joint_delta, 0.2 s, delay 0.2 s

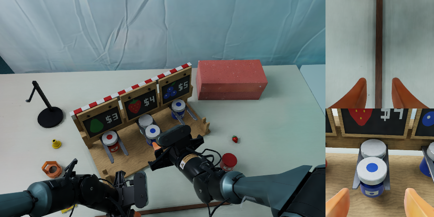R joints 40 98 -30 21 -34 -9, 333 -69 120, 77 40 -49, 46 -89 0, 63. L joints -51 95 -39 -45 24 76, 161 18 60, 3 -43 -90, -100 -6 0, 29. Camera -13 -46 746, 59 -3 -80, -5 -100 0

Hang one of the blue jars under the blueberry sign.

R509513461527523481501 L500500500500500500501
